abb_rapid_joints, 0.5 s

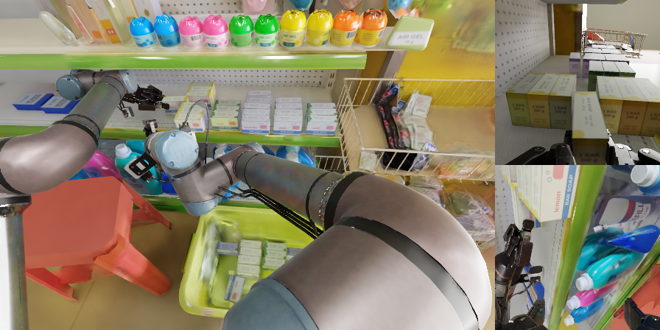R joints 130 -57 88 -178 -84 -77, 539 349 616, 56 63 -54, -57 -19 -80, 87. L joints 103 -36 43 -76 -156 -68, 795 392 589, 7 -92 -39, -100 -8 1, 34. Camera 74 -20 1093, 64 10 -76, 10 -99 -5
T_ROB_R: MoveAbsJ [130.0,-57.2,88.0,-177.6,-83.7,-76.5], vmax, fine, tool0;
T_ROB_R: g_MoveTo 86.6;
T_ROB_L: MoveAbsJ [103.1,-36.1,42.6,-76.5,-155.8,-68.0], vmax, fine, tool0;
T_ROB_L: g_MoveTo 34.0;

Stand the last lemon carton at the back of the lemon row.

T_ROB_R: MoveAbsJ [127.9,-61.0,94.3,-179.9,-82.0,-77.7], vmax, fine, tool0;
T_ROB_R: g_MoveTo 87.2;
T_ROB_L: MoveAbsJ [101.3,-34.8,39.8,-73.1,-155.5,-65.9], vmax, fine, tool0;
T_ROB_L: g_MoveTo 0.0;
